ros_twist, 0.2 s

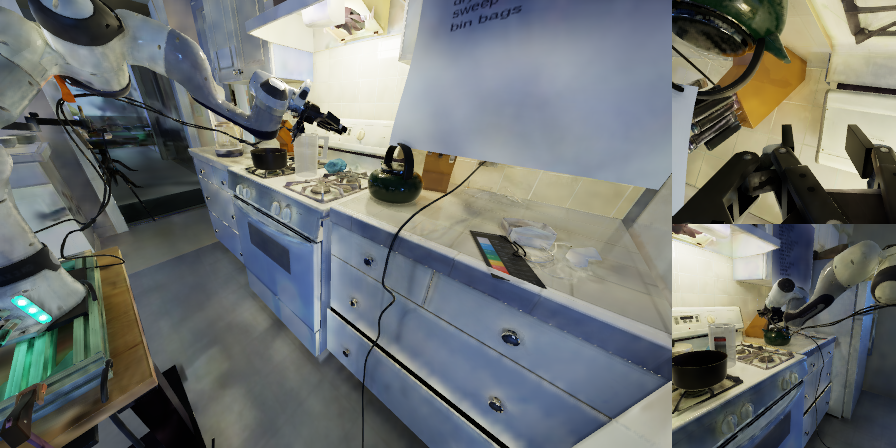R 884 -86 228, 74 -50 -44, 43 86 -26, 44. Camera 207 -698 310, 64 60 -48, 69 -72 2

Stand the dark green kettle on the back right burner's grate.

twist: {linear: {x: -0.016, y: -0.139, z: -0.024}, angular: {x: -0.34, y: -0.12, z: 0.07}}
gripper: {position: 0.044}
